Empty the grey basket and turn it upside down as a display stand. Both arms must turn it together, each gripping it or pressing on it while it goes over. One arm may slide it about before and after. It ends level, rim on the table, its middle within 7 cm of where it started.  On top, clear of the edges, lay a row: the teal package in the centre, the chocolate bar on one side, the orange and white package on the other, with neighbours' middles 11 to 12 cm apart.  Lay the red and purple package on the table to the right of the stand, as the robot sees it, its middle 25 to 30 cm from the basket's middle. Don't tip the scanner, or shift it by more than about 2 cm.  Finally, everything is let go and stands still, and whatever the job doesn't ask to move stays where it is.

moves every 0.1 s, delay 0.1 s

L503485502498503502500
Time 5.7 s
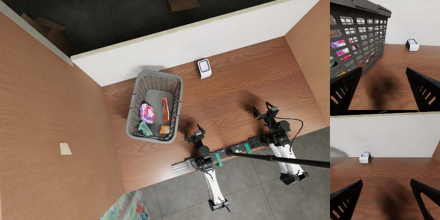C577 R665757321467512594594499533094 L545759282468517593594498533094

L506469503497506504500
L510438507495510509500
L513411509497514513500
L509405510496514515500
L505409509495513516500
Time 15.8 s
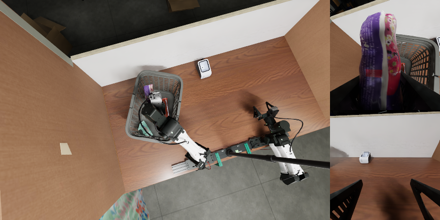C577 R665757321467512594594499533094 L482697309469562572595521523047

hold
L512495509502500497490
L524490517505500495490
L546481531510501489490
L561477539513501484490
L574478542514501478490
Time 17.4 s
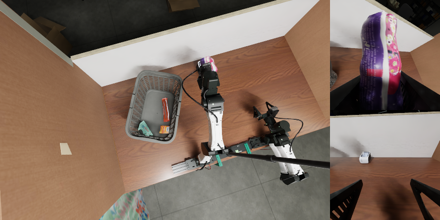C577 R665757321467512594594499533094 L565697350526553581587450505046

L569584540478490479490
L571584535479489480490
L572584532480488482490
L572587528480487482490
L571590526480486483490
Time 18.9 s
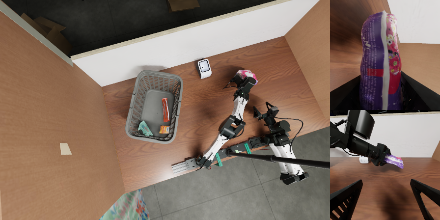C577 R665757321467512594594499533094 L656770372552550569532414539046

L491560499493493502534
L491558498494494503534
L492554497493495504520
L491552496492495505500
L481543482492495505500
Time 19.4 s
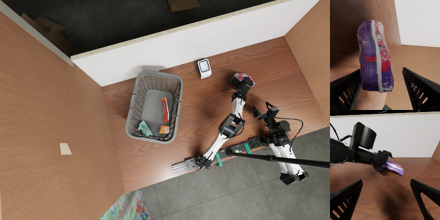C577 R665757321467512594594499533094 L656777373551549570529413540079

L472536468493496504500
L465516457494496504500
L465480458498496501500
L470456468501496500500
L475453477501496500500
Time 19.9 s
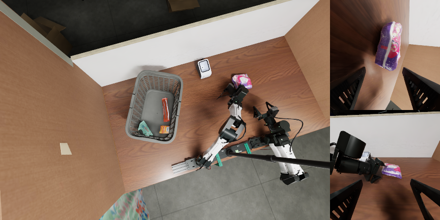C577 R665757321467512594594499533094 L648782358549555567532417545079

L481477488499496501500
L484502493497496502500
L486521496495496503500
L487526496494496503500
L488522498495496503500
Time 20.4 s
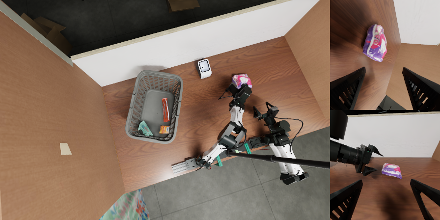C577 R665757321467512594594499533094 L645768355551551570529414542079

L488521498495496503500
L489518499496496503500
L493513500497497502500
L496509500
L498507500
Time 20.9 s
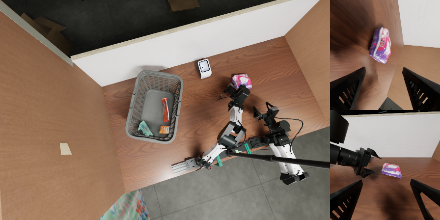C577 R665757321467512594594499533094 L643771354548554569530416545079

L499507500
L500506500
L500505499
L500505500
L500505500
L500505500
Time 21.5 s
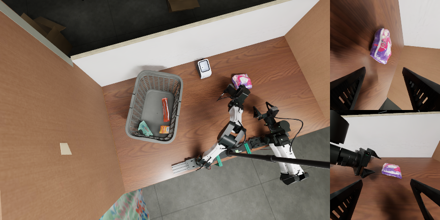C577 R665757321467512594594499533094 L642772354547555569530416546079

L500504500
hold
hold
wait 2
R489495499500495495500 L489491501501500503500
R479490498499490490500 L477482502502500507500
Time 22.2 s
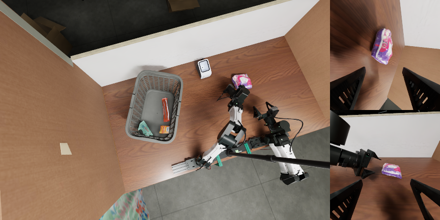C577 R665757321467513594594498533094 L642773354546556569531417547079

R462481497501482482492 L456462503505500513500
R450465498507477478492 L442437505510501517500
R439457498513473475492 L432412505516503520500
R436460499516472473495 L428402505519504522500
R432463499521473473494 L427405501518504524500
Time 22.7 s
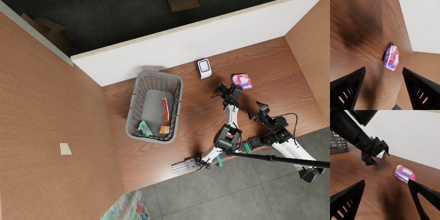C577 R645754318444525579576477561084 L620767353532568566545427552079

R428462499525473475500 L427408500518504525500
R424464497528475477494 L427407497518504525496
R423465497530478478495 L426404494518504526500
R422465496532481481494 L425404490517503527500
R421465497534483484500 L425405487517503527500
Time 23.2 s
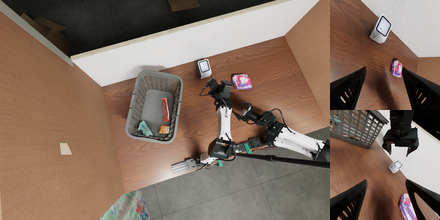C577 R613747314424529559533439572074 L587744350512570571566441547076

R421466496534486487494 L423410482515501528500
R421466494535488490500 L422415478513500529500
R421468492535491492494 L420423474509499530500
R421470492535494493500 L418430470506498531500
R420471491535497495494 L415441466502496530495
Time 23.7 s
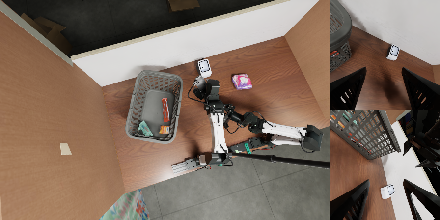C577 R580740309415519550507411546065 L553722343488566574579461547076

R420472492534499497500 L414450463498495529495
R423474490531502499500 L414460461494495527500
R426476488529504500500 L414467461492494526500
R437479494522505501500 L416481462488495523500
R446482501517506502500 L419496463483495520500
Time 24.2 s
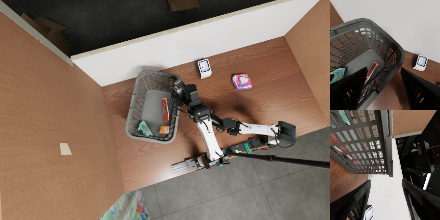C577 R546734302413503549502400509061 L515713327460567563580491560071

R459483510511505503500 L430510464479498516500
R466485515507505503500 L440514465478500513500
R480487512503503503500 L452521463475504509495
R489490507502502502500 L458526461472507507495
R494492505 L464539457467511503500
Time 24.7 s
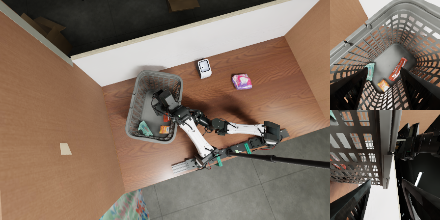C577 R532731303414496551502400496061 L488726310450579535575519563068

R494492505 L466549455464514500500
R495493505 L466558455465515496500
R495494505 L467566454466515493500
R497496504 L472568459471514491500
R498498504 L476566465476512491500
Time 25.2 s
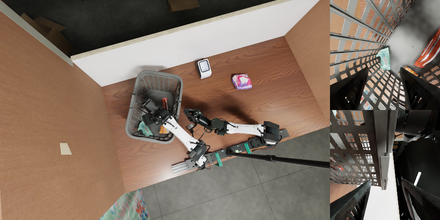C577 R531730303414495551503400496061 L473751291461592501584535541067

R499499503 L483549478485510495500
R500499502 L488536487492508498500
L494516495496506500500
L497503499498505501500
L498498501499503502500
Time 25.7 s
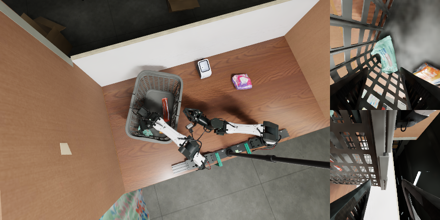C577 R531730304415495552504400495061 L468770282469594488590533528067

L498497501500502502500
L498497501
L498496502
L499496501
L499496501
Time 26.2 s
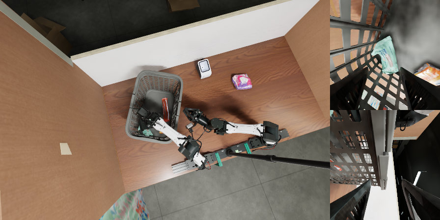C577 R531729304415495552504400495061 L468771282468594488590534526067

L500496501
L500496501
L500497501
L500497501
L501497501
L499505500
L498513498500499500500
R495500503 L498520496500497500500
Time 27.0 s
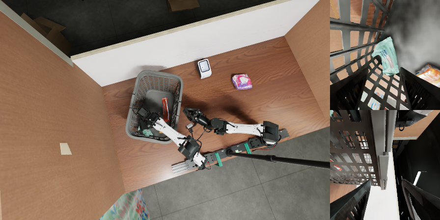C577 R531729304415495552504400495061 L467772283467594489590535526067

R490501506 L497525493500495500500
R486503508 L497528492499495499500
R485508508 L497529490499494498500
R485508507499499499495 L496529492499494498500
R486505506499498500495 L497531493499495497500
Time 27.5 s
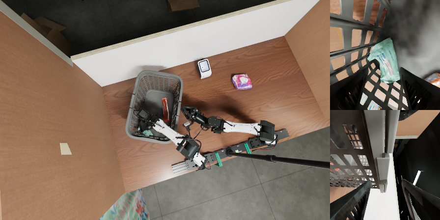C577 R526730307415494553504400495059 L466779282465593489589537528067

R489501504 L499529494499496497500
R491501502 L500525494499497497500
R494502499499498500485 L500520495499497497485
R496503497499497500485 L500518496499497497485
R497503497499497500460 L500517496499497497460
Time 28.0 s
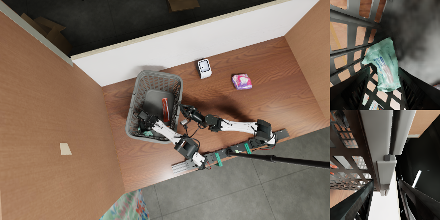C577 R523730310416495554503400496045 L465784281465593489588537529056

R497500497500497501460 L500516496499497497460
R498495497500498502473 L499514495498497498465
R499495497500498502473 L497514492498496499482
R499495497500498502473 L497514491497496498500
R499496498 L498514491497496498500
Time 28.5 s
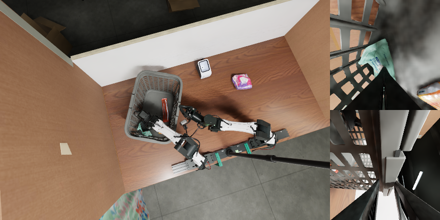C577 R523732310416497553501400496028 L466785282466593490589536529000

R499496498 L498514492497496498500
R499496498 L498513492497497498500
R499496497 L504503498499499497500
R500496498 L509493504500500497500
R500496498 L520483515503502496500
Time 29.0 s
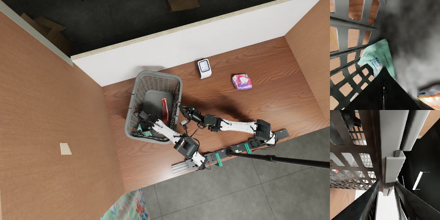C577 R523732310415497553502400496028 L466785282466593489588536530000

R500497498 L530474527506505495500
R500497498 L545460544512508494500
R500497498 L556446559518511494500
R500497498 L551436561523511496500
R500497498 L540431554525509498500
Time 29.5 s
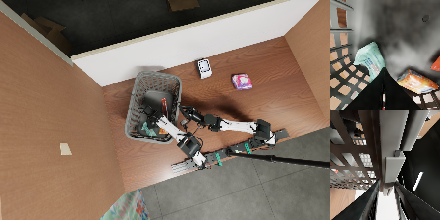C577 R523732310415496552502400496028 L480781288476597489594526525000

R501497499 L524434538523506500500
R501497500 L514438526521504501500
R501497500 L498436514520502505500
R501497500 L486431505520500509500
R501497500 L474422495519500514500
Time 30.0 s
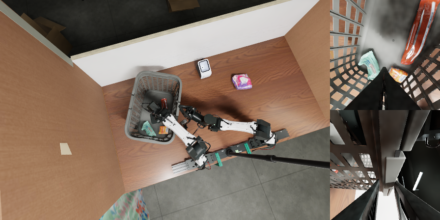C577 R523732310415496552502400496028 L485766296477597508594521526000

R501497500 L470417490518501517500
R501497501 L476409493518505520500
R501497501 L484404495517507523500
R501497500 L491395496517510526500
R501497500 L494389493516511529500
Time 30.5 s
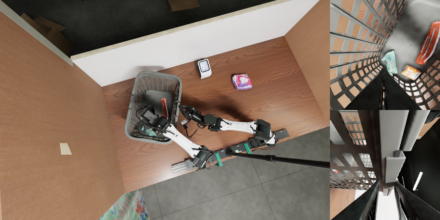C577 R523732310415496552502400496028 L472743288458588520587534535000

R501497500 L492394485513509529500
R501498501 L491402478509506528500
R501498501 L491421471504504524500
R501498501 L490434466501502522500
R501498500 L489449455496499518500
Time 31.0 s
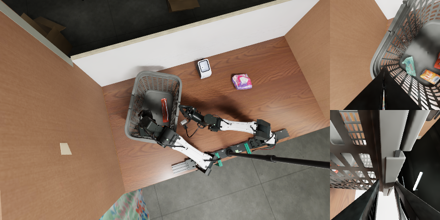C577 R523732310415496552502400496028 L463716278434570528574555538000

R501498500 L487457447493497516500
R501498500 L484469433488493513500
R501498500 L481478424485491511500
R501498500 L482488421483490507500
R500498500 L484497423483491504500
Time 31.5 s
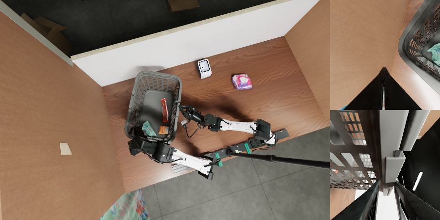C577 R523732310415496552502400496028 L451711250424565508562568540000

R500498500 L489501440485494502500
R500498500 L492504456487497500500
R500498500 L496502482492501500500
R500498500 L499498497495503500500
R500498500 L502494506498504501500
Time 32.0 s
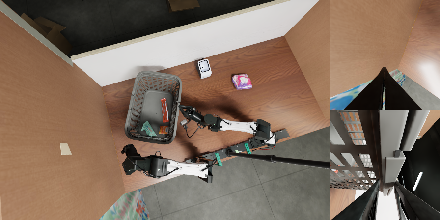C577 R523732310415496552502400496028 L446714226425564487557574537000

R500498500 L503492507499504502500
R500498500 L503491508499504502500
R500498500 L503492508499504502500
R500498500 L503492508500504502500
R500498500 L503492506500503502500
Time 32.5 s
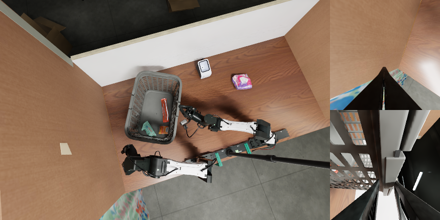C577 R523732310415496552502400496028 L446715226425565487557574535000

R500498500 L503492506501503502500
R500498500 L503492505
R500498500 L503492503
R500498500 L503493503
R500498500 L502495502
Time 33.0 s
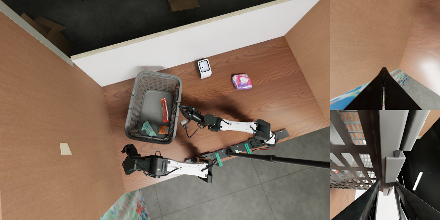C577 R523732310415496552502400496028 L446714226424564487557575533000

R500498500 L501498501
R500498500
hold
R500498500
R500498500
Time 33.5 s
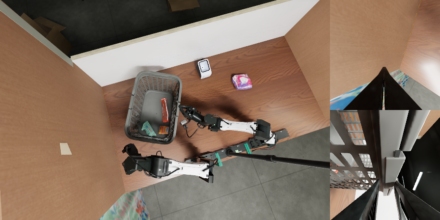C577 R523732310415496552502400496028 L447712227423563489557575534000

R500498500 L504496513502501500514
R500498500 L508491527505502500512
L518481552510504500516
R500498500 L523469566514504502508
R500498500 L524468570516503502512
R500498500 L524477565516502500508
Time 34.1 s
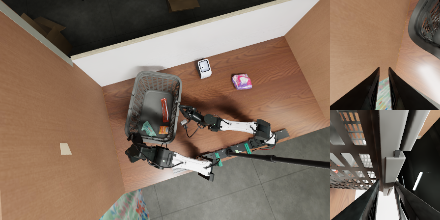C577 R523732310415496552502400496028 L453708246424565502562571533021

R500498500 L520495556512500495512
R500498500 L517509551509499491508
R500498500 L514529548503498487512
R500498500 L513544546498497483508
R500498500 L515563544491496479512
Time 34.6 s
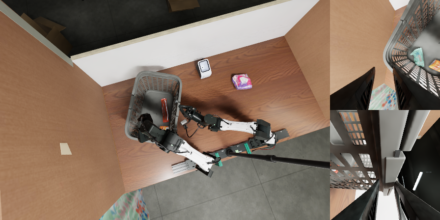C577 R523732310415496552502400496028 L466709271432572516572560534040

L516573542487494478508
L515579533484491479512
R500498500 L513578524483489481508
L505570508484485485512
L500566498485483487508
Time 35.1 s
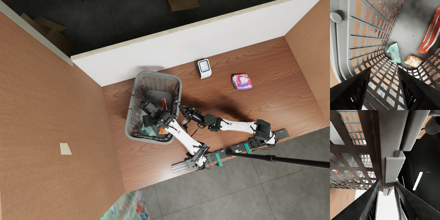C577 R523732310415496552502400496028 L476738287460592500589539525059

R500498500 L493568487487481489500
L490574480488479490500
L490568480491483493500
R500498500 L490558480492487496500
L494536485494492498500
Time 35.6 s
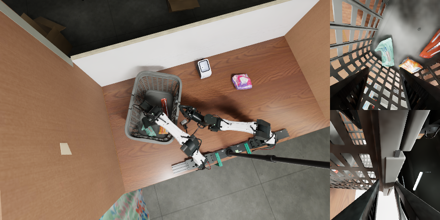C577 R523732310415496552502400496028 L475763285475595483588530537065

L497521489495495499500
L496514491495496499500
L496512491495496499500
L496511491495496499500
L496511491495496499500
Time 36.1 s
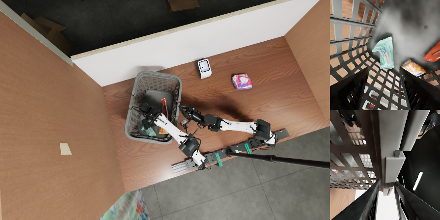C577 R523732310415496552502400496028 L475767284476595482587529539065

L497509492496497499500
L497506495497498500500
L498501498
L499500499
hold
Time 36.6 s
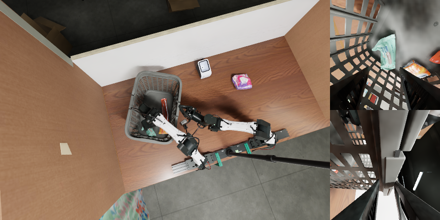C577 R523732310415496552502400496028 L474770282477595478586530541065

hold
L500498501
L499498501
L500499501
L500498501
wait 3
L499508500500501498500
L498517498500501497500
L498526496498501493500
L500534494497502489500
L502538494497503488500
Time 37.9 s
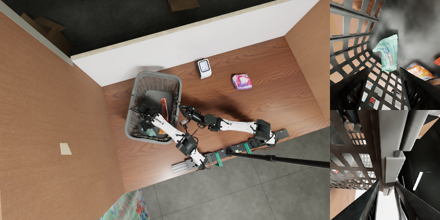C577 R523732310415496552502400496028 L473772281478595477586530542065

L501534497499503489500
L502527498501503492500
L502526500501503495500
L503522501501503496500
L507522498500503495500
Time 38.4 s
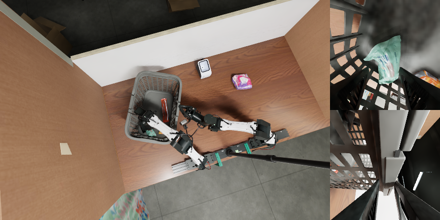C577 R523732310415496552502400496028 L471784279486596474588524540065

L508518498500502495500
L508515498500502495500
L507512498500502495500
L507512498500502495500
L507512498500502495500
L507512499500502495500
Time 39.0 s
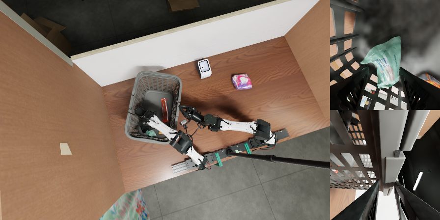C577 R523732310415496552502400496028 L471786279486596474589524540065

L506510499500501496500
L504507499
L502503500
hold
hold
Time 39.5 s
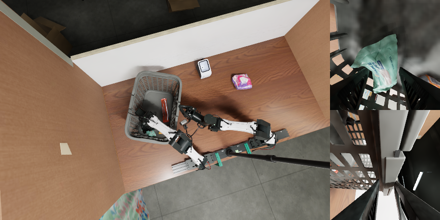C577 R523732310415496552502400496028 L473789278490596474590520539065

hold
L499500500500500501488
L500502500500500500488
L500501500499500500460
L500501500499500500460
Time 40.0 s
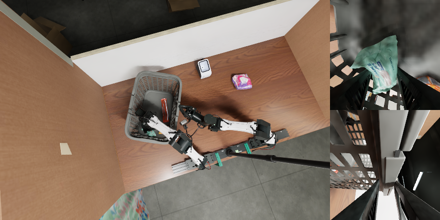C577 R523732310415496552502400496028 L473789279489596475590520539050

L500500500500500500460
L500500500500500500460
L500500500500500500460
hold
hold
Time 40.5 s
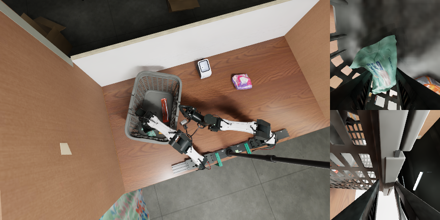C577 R523732310415496552502400496028 L473789279490596475590520539046

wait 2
L502489506501501501490
L503478512502502502490
L507460527507505504490
L509443544512508508490
L512428555518511512490
L516414558521512514490
L511411544521510514490
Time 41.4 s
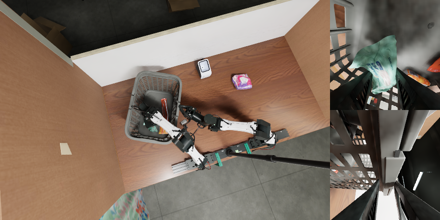C577 R523732310415496552502400496028 L477783287488597479592519533046

L505416531519508514490
L498424513515506513490
L492427500512504513490
L485417488512503517490
L478404477513502520490
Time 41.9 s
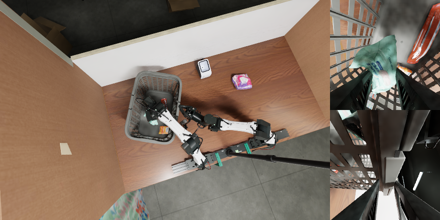C577 R523732310415496552502400496028 L479758297474597499593525527046

L476388471515502525490
L478380469516503529490
L483388465513503529490
L485399461509501528490
L484419456504498524490
